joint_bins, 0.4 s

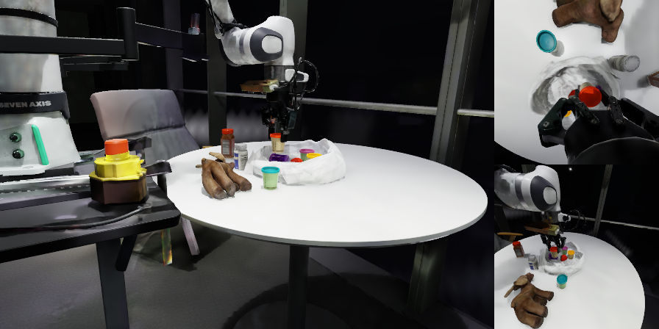R joints 8 38 2 -109 -3 148 1, 618 113 114, 0 0 -100, -19 98 0, 51. Camera 95 -754 296, 42 87 -26, 90 -43 0

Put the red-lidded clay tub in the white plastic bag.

130 149 125 136 129 141 131 32
